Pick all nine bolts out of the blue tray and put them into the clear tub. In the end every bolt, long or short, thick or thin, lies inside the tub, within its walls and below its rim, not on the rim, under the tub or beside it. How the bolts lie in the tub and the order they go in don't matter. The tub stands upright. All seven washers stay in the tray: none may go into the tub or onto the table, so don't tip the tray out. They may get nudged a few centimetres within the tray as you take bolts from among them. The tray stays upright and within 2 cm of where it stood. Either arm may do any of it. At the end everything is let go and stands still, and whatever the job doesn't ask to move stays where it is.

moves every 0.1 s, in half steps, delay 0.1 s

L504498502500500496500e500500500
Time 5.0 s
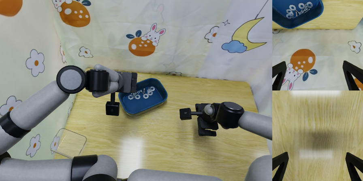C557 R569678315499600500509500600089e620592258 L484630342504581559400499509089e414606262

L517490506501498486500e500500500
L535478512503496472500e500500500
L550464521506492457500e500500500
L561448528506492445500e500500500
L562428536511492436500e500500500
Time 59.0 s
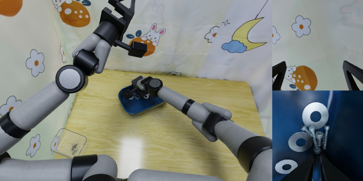C557 R505706377490596525444474579011e567633298 L494571364547492588468591525089e413606262

R503502492491500495500
R503502494
R502502496496500500490
R504502496496500500490
R504502496498500500493
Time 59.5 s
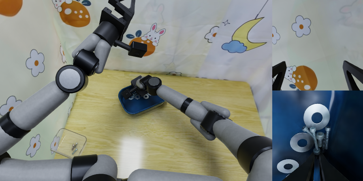C557 R505706376492597521443478579008e566632299 L494571364547492588468591525089e413606262

R504502496498500498493
R504502498498500498493
R507498493
R509494491
R513462487
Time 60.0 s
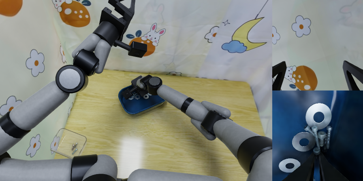C557 R505706376492598520443479580008e566632299 L494571364547492588468591525089e413606262

R510428485
R509396487
R510388485
R511434491
R510480499
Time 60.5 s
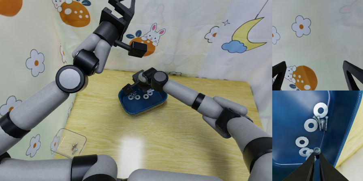C557 R507687371491598520443479579008e576626299 L494571364547492588468591525089e413606262

R506506497
R504506496
R500506496
R500506496
R500504498
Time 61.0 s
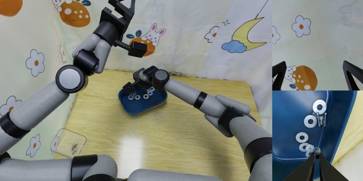C557 R508685371492598521443479579007e577625299 L494571364547492588468591525089e413606262

hold
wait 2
R480500480500496502494
R458502460500492502494
R442502446500486504494
R438496448502486504494
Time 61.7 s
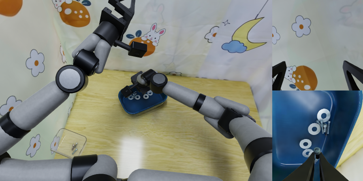C557 R504687366491598519441479578007e577626298 L494571364547492588468591525089e413606262

R443494454504488504494
R441496452502488504494
R441496452503486506494
R441496452502486504494
R441496452502486504494e480498504
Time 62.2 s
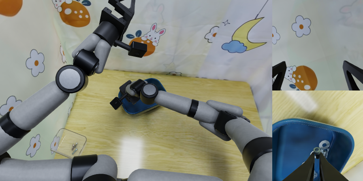C557 R492687354487597519434478572007e575628298 L494571364547492588468591525089e413606262

R439494452505488506494e478498504
R439490454505488506494
R437488456505486506494
R437490454505486506494
R439494452505486506494
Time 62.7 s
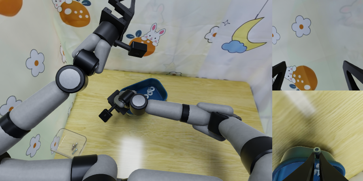C557 R479688341484597517427476565007e570629298 L494571364547492588468591525089e413606262

R438494450505486508494
R437492452505488508494
R437492452503488506494
R435492453503486506494
R439496454505488506494
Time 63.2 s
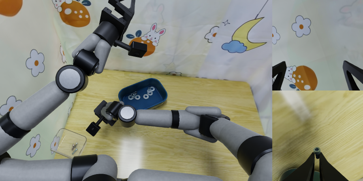C557 R463688327478596516421473555007e561631298 L494571364547492588468591525089e413606262

R441498454505488506494
R439496452503488506494
R439492454503488506494
R439492452503488508494
R439494452505486508494
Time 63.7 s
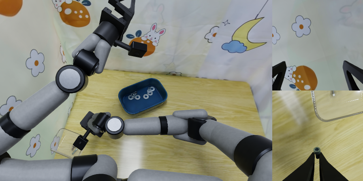C557 R450688314475596514416471546007e552633297 L494571364547492588468591525089e413606262

R439494454505488506494
R437494452503488506494
R435496454503488508494
R435504454503486508494
R459502474503490506494
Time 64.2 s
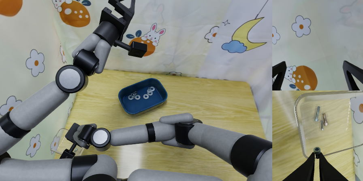C557 R438689303471595513414468539007e542635294 L494571364547492588468591525089e413606262

R464508484503492506494
R465520488502494504494
R462524484502492504494
R473508489503494506500
R480506498503496506500
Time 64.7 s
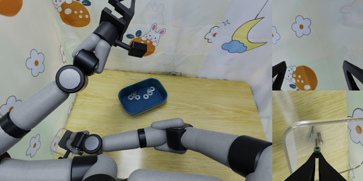C557 R430695298469594511412467533005e535637291 L494571364547492588468591525089e413606262

R484514502
R486516501
R486510499
R484504500
R486504499e493516487
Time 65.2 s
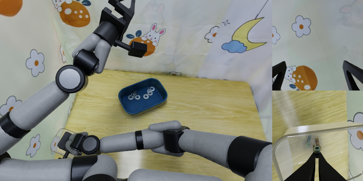C557 R428699298468594511412466533005e533638289 L494571364547492588468591525089e413606262

R488504499e495518486
R490506497
R494508505
R492504505
R490496501500498502514
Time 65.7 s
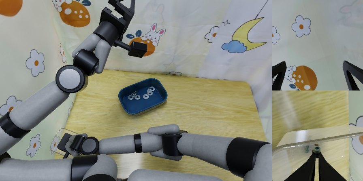C557 R427702298468594511412466532005e531640287 L494571364547492588468591525089e413606262

R492494501500500502513
R494492503502500502511
R494494503
R494494505
R494494505
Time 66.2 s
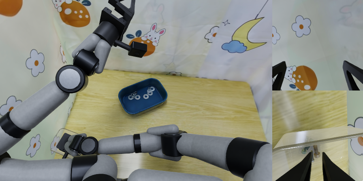C557 R426701298468594511412466532016e531640286 L494571364547492588468591525089e413606262

R498498502e504508496
Re504508496
hold
hold
hold
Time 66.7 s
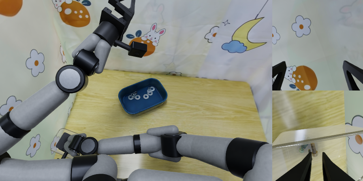C557 R425701298467594513412465532016e531641286 L494571364547492588468591525089e413606262

hold
R514474501
R526446499
R538440516502504502494
R547454527504508500494
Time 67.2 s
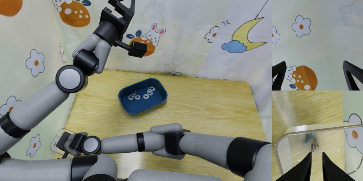C557 R428694298466593512412464531015e535640288 L494571364547492588468591525089e413606262

R560482538504510498500
R563492546504510498500
R562496552504512498500
R560498554506512497500
R558498552506512497500
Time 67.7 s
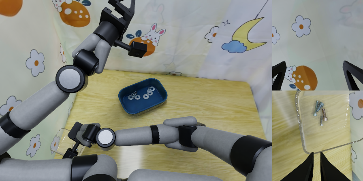C557 R441689307468593516414464537010e547638293 L494571364547492588468591525089e413606262

R558498554506512499500
R558498554506512499500
R558498554506512499500
R556496554506510499500
R554494553506510501500
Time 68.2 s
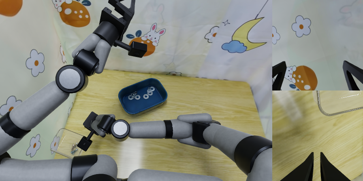C557 R455688318471593522417464544010e558637295 L494571364547492588468591525089e413606262

R554494553506510501500
R553494549506510499500
R554494551506510499500
R554494551506510501500
R554494551506510501500
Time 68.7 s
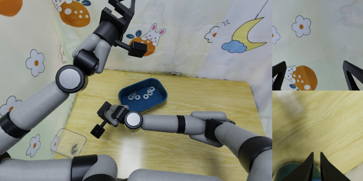C557 R468687331474592528421463549010e568634295 L494571364547492588468591525089e413606262

R553496549504508502500
R551494547504508502500
R553494549506510499500
R553494547506510499500
R551492549504508502500
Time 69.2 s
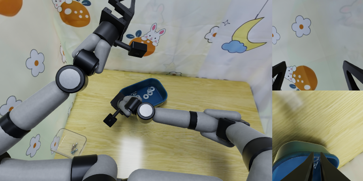C557 R482687343477591533426461555010e577632294 L494571364547492588468591525089e413606262

R551492549504508502500
R553494549506510501500
R551494547506508501500
R551494547504508502500e524480500
R552498551504510500500e520480500
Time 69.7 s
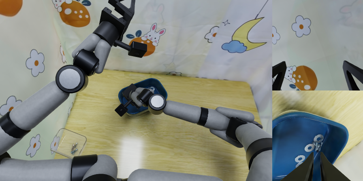C557 R495685354479590538430459559010e584629293 L494571364547492588468591525089e413606262

R550502551506510499500
R534502535504506500500
R517514524
R509522525502502502500
R507522529
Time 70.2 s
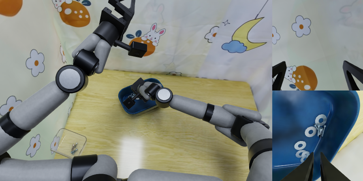C557 R504687364482589541433459562010e587627293 L494571364547492588468591525089e413606262

R502518518
R495516513
R493514511
R493514507
R493510507
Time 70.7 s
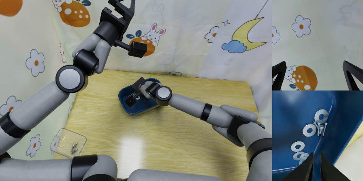C557 R505691367482590541434458562010e585629293 L494571364547492588468591525089e413606262

R493506509
R493506509
R495508509
R495508507
R494504505
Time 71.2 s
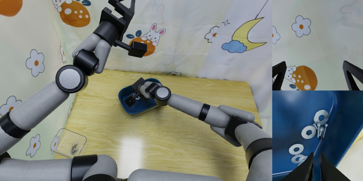C557 R505694368482590541434458562010e583630294 L494571364547492588468591525089e413606262

R494500505
R494498505
R496500502
R496500502
R496500502
hold
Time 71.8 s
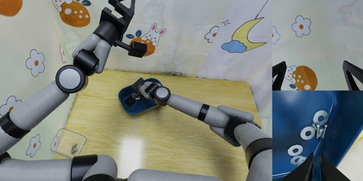C557 R504694369482589541434458562010e583630294 L494571364547492588468591525089e413606262

hold
hold
hold
R495516507495498507500
R491532511489494513500
R489544511484494518500
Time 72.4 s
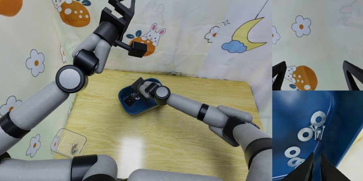C557 R503695370479589540434456561010e582631294 L494571364547492588468591525089e413606262

R485544508484492518500
R483534506491494511500
R484526504496498504500
R486516501
R490510505
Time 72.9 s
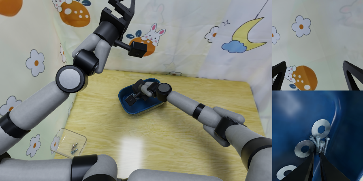C557 R501704372470590532435456562010e577635294 L494571364547492588468591525089e413606262

R496504504
R496502502
R498502500500500502490
R498500500500500502490
R502504498
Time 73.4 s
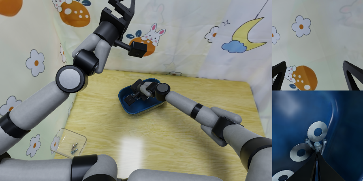C557 R500705374469589532436455562003e575635295 L494571364547492588468591525089e413606262

R500502496
R502502498
R508498495
R513496491
R519480486
R516460482
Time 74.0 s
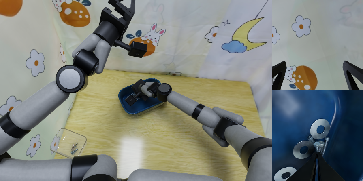C557 R501705373468589532436455562003e578635294 L494571364547492588468591525089e413606262

R520442478
R530430479
R534428476
R534432474
R522460484
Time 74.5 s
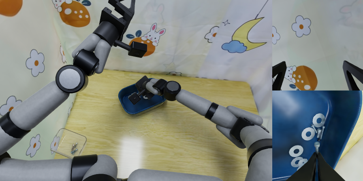C557 R506689367467589532436454562003e588630292 L494571364547492588468591525089e413606262

R511488493
R504504496
R501504494
R502502496
hold
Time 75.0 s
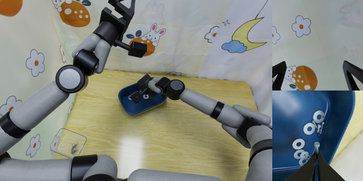C557 R507686366468589533436454562003e591627291 L494571364547492588468591525089e413606262

hold
hold
R480500482500496498498
R458502464498494498498
R441500452498490498498
R437492456500490500498
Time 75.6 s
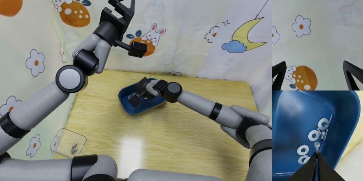C557 R504687361469590530434457562003e590628291 L494571364547492588468591525089e413606262

R443496458502490498498
R445498457502490498498
R441498456500490498498
R439496456500492500498
R439496456500492500498
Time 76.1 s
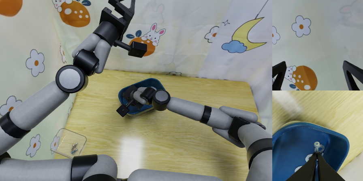C557 R491687350469591526429459557003e585629293 L494571364547492588468591525089e413606262

R441496456500490498498
R441498456500490498498
R441498456500490500498
R441498456500492500498
R445500457500492498498
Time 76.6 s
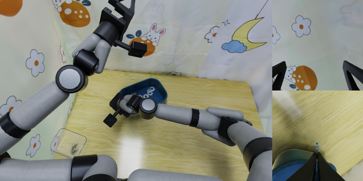C557 R477687338468592523424461551003e577631295 L494571364547492588468591525089e413606262

R443500458500492498498
R443498458500492498498
R443500456498492500498
R441500456498490500498
R443500456500492498498e452500505
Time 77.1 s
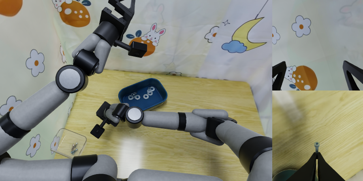C557 R464688327469593519419463546003e567633296 L494571364547492588468591525089e413606262

R441498456500492498498
R441496456500490500498
R441494458500492500498
R443500452498492498498
R441498454498492500498
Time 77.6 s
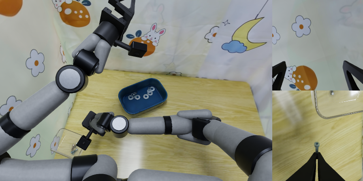C557 R451688316470594516415466541003e555633297 L494571364547492588468591525089e413606262

R439496456500492500498
R441498456500492498498
R439504458498490500498
R438510462498492502498
R449524469500492500498
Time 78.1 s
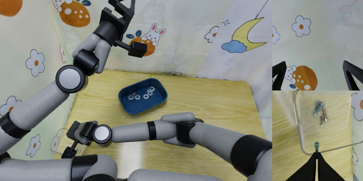C557 R438690305471595512412469536003e542634294 L494571364547492588468591525089e413606262

R456528478500492502498
R463522488500494504498
R475510493
R481510496
R482512500
